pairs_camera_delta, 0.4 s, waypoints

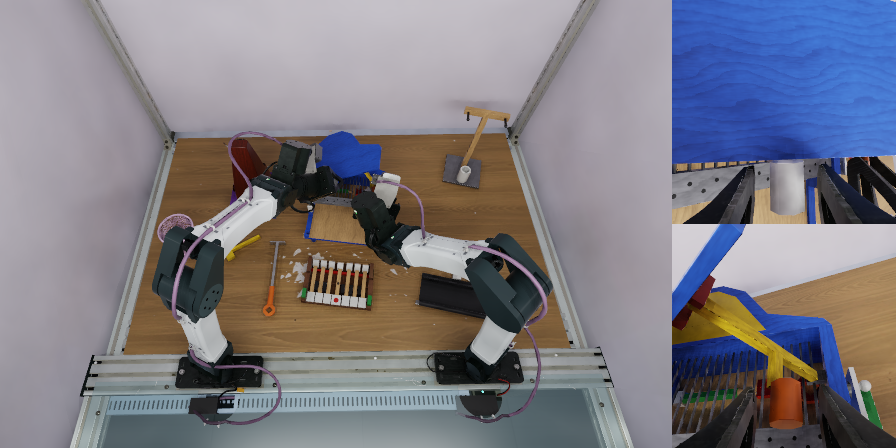R 100 -81 977, 4 -62 79, 97 21 11, 32. L -6 -103 974, 60 -13 79, 76 -23 -61, 33. Camera 968, -1 -50 -87

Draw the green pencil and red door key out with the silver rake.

R: position x=-2 y=+30 z=-39 rotation rx=+0.4 ry=+0.0 rz=+0.1 grip=+1 | L: position x=-35 y=+18 z=-38 rotation rx=+0.5 ry=-1.3 rz=+0.4 grip=+1
